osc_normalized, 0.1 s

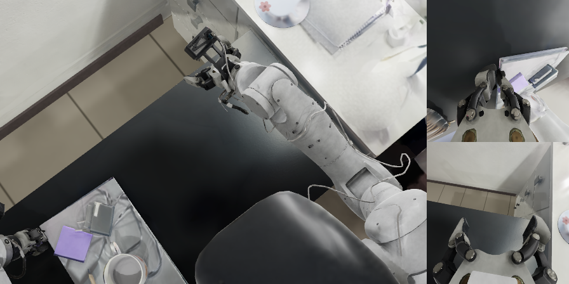R 554 -242 124, 80 13 -59, 17 -99 1, 120. L 477 328 -14, -1 -37 -93, 1 -93 37, 0. Camera 174 28 1206, 18 -15 -97, -63 -78 0

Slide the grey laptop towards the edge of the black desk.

[0.000, 0.000, 0.000, 0.000, 0.000, 0.000, -1.00, 0.015, -0.015, 0.000, 0.000, 0.000, 0.000, 1.00]
